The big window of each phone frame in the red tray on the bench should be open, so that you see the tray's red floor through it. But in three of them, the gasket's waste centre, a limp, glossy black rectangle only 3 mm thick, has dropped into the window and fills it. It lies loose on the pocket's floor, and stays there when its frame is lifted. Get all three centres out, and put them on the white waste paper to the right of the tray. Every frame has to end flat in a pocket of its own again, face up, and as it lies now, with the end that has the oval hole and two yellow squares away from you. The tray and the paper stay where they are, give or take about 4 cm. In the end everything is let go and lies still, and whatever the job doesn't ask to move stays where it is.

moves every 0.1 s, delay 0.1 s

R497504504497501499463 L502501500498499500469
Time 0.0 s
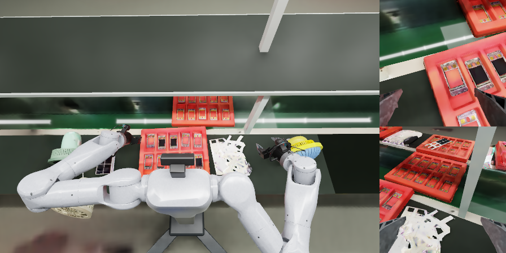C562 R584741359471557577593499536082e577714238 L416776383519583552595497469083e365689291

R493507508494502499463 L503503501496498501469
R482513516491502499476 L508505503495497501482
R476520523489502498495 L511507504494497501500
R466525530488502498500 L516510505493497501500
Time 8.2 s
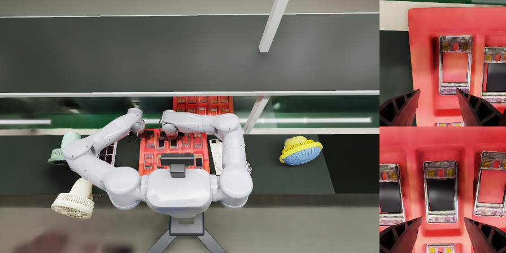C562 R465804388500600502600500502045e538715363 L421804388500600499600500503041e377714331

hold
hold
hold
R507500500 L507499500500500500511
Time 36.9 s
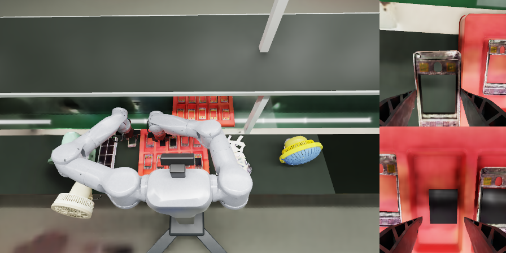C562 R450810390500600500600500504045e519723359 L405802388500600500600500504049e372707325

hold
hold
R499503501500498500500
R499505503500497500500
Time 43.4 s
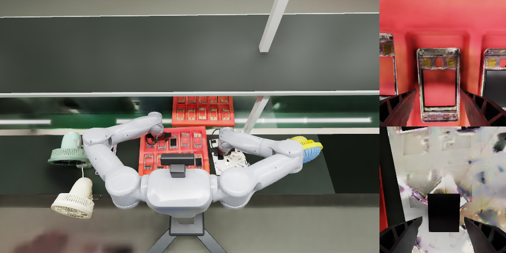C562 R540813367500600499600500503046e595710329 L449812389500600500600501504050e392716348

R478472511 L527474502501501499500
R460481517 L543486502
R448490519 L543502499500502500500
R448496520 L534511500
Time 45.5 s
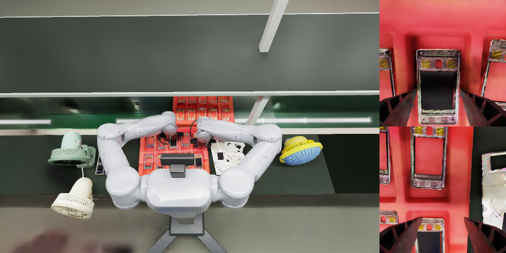C562 R511804376499600500600501503046e579712347 L467816390501600500600499505050e404720354

L500504500
hold
hold
hold
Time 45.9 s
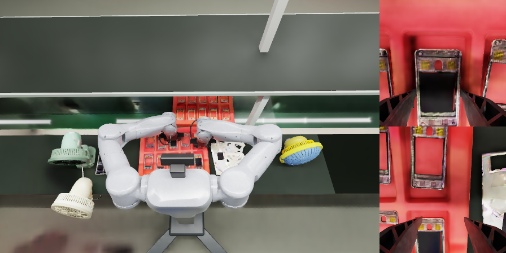C562 R511804376499600500600501503046e579712347 L468816390501600500600499505050e404721354

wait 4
L499501499500500500495
L499501499500500500495
L500501499500500500492
L500501499500500500495
L499501499500500500495
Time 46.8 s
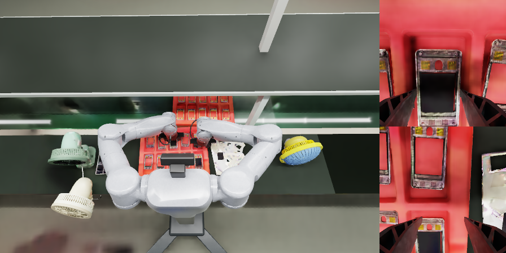C562 R511804376499600500600501503046e579712347 L468816390501600501600499505048e404721354

L499501499499500500506
L499497499
L499492499
R493500502 L499481500
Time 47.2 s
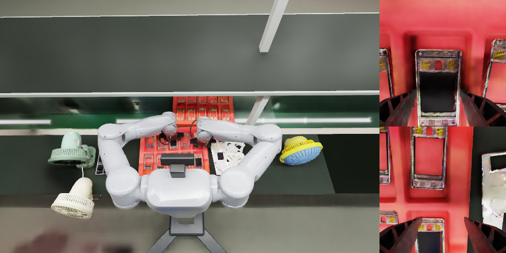C562 R511804376499600500600501503046e578712348 L467815390501600500600499505049e403720354

R486501505 L498472502
R470501509 L481474503
R458502512 L465479502
R443502515 L447486502
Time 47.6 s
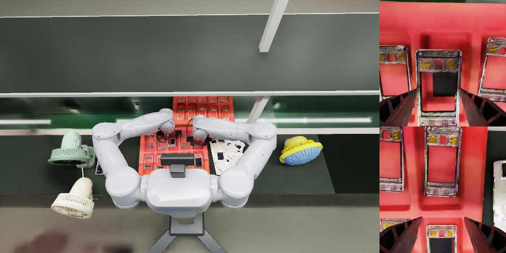C562 R502804380500600500600500502046e570714353 L460806389501600500600499504049e396715351

R435502517 L438491502
R435502516e439505523 L437494502
R440503514500497500500e442505517 L442494501
R454506513 L454495500
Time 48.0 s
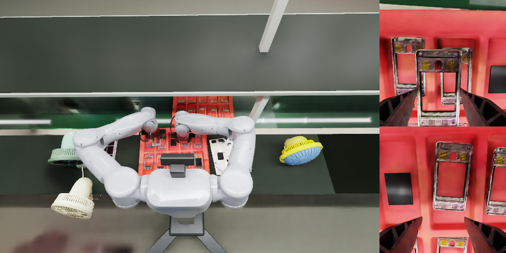C562 R478805388500600500600500503046e550717360 L437803389501600500600499504049e384711341

R463511508 L462496500
R477514502 L475497500
R487513499 L483498501
R495508498 L492498501
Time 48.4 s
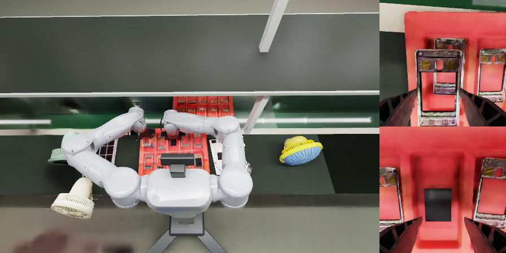C562 R468809390500600500600500504046e538719362 L426803389501600500600499504049e378708335

R498503498 L496499501
R498502498
R499502498
R499501499
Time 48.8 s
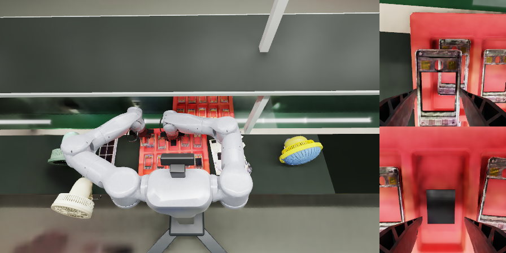C562 R468810390500600500600500504046e537720362 L425802389501600500600499505049e378708334

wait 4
R499503502
R498506504
R498506504
R499507502
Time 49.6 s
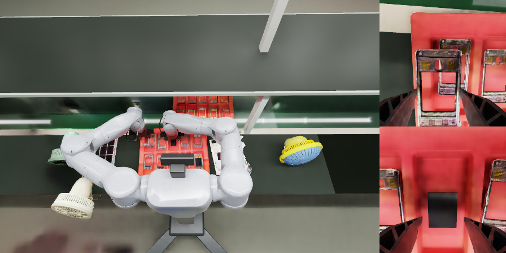C562 R467812391500600500600500504046e535721361 L425802389501600500600499505049e378708334

R499509501
R500510499
R500509499
R500507500
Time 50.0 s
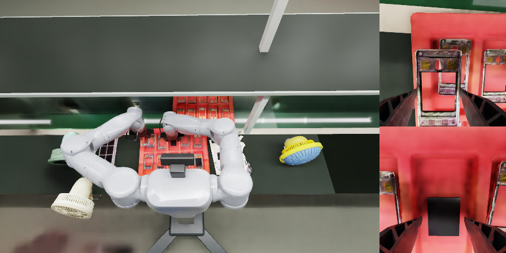C562 R467815391500600500600500504046e534723361 L425802389501600500600499505049e378708334

R500505500e500508497
R500503500e501507497
R500501498
hold
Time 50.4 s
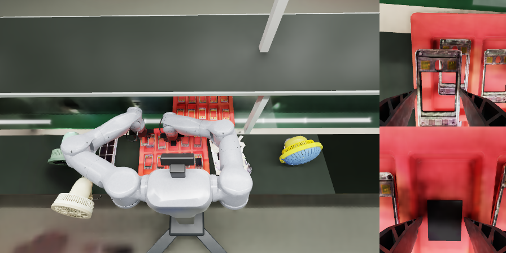C562 R466816392500600500600500505046e534724360 L425802389501600500600499505049e378708334

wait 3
R501501499500499500495
R501501500500499500495
R500501500500500500492
R500500500500500500492
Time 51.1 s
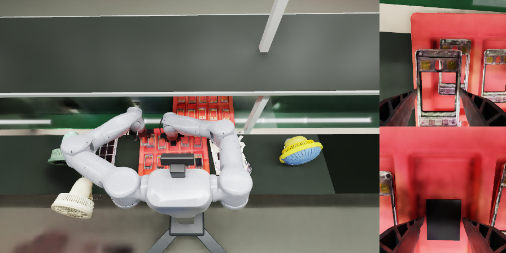C562 R467816391500600500600500505039e534724360 L425802389501600500600499505049e378708334

R500500500500500500492
R499500500500500500492
R499500500500500500492
R500501500500500500495
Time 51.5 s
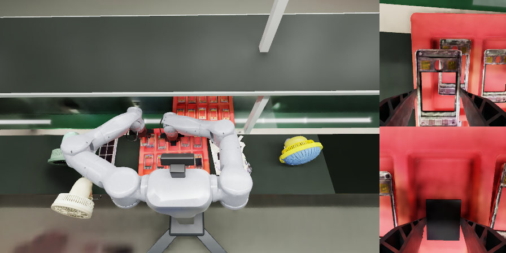C562 R467816391500600500600500505035e534724360 L425802389501600500600499505049e378708334

R500494500500500500506
R500488500
R506476501 L506500500
R513467502 L512500500
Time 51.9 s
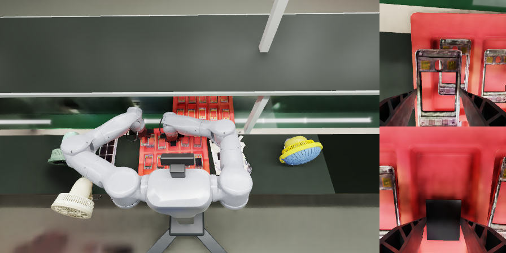C562 R467812390500600499600500505035e538723360 L425802389501600500600499505049e378708335

R537476500 L526501500
R557489497 L536501499
R571498495 L549502498
R573499493 L557503499
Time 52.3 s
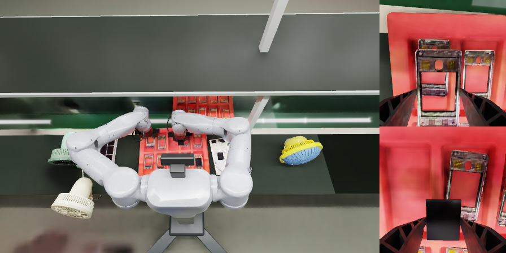C562 R486807387500600500600500506035e555718358 L438803390500600500600500506049e384710341

R574499493500502500500 L559503499
R575499493 L556503498
R575499493 L549505498
R574499491501503499500 L543508498
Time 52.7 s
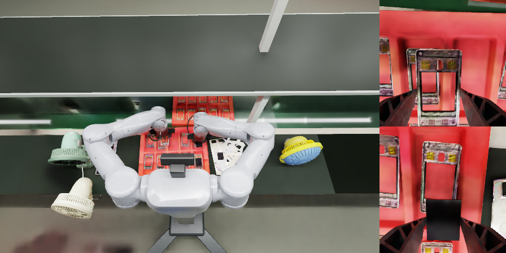C562 R514807384499600499600501506035e577714347 L460804390501600500600499505049e395714351

R567501492501503499500 L528517499
R560503493 L516524498
R539514496 L506525498
R521525498500502500500 L503521497
